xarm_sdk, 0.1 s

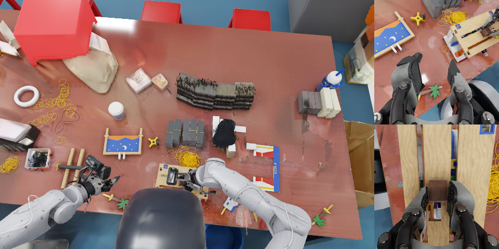R 393 -21 119, 3 50 -87, 100 -6 1, 28. L 366 256 250, 65 -52 -55, -52 -84 18, 35. Camera 58 -50 1396, 44 2 -90, 8 -100 1
right.set_servo_cartesian([393.3, -21.5, 118.9, 179.6, -30.0, 86.8])
right.set_gripper_position(198)
left.set_servo_cartesian([366.5, 256.3, 250.0, 161.6, -54.3, -16.7])
left.set_gripper_position(250)

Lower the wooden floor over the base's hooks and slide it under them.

right.set_servo_cartesian([392.2, -21.7, 115.9, 179.8, -29.9, 86.8])
right.set_gripper_position(0)
left.set_servo_cartesian([366.5, 256.3, 250.0, 161.8, -54.4, -16.9])
left.set_gripper_position(255)
